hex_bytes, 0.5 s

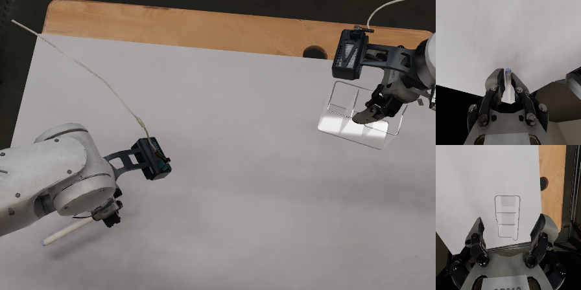R 239 782 341, -39 91 14, 32 0 95, 101. L -185 877 171, 0 100 0, 49 0 -87, 12. Camera 921, 0 95 31, 100 0 0

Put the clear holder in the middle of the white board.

7037D1A428098138135748F077B5727E1C748ABFFF
